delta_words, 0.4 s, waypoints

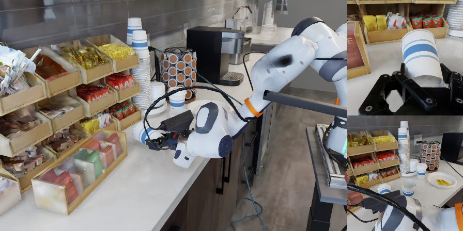R -75 561 1115, -70 27 66, 69 0 73, 68. Camera 598, 0 38 92, 100 0 0

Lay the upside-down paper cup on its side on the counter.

R right 3 down 1 near 5 tipnear 1 ccw 2 close 1
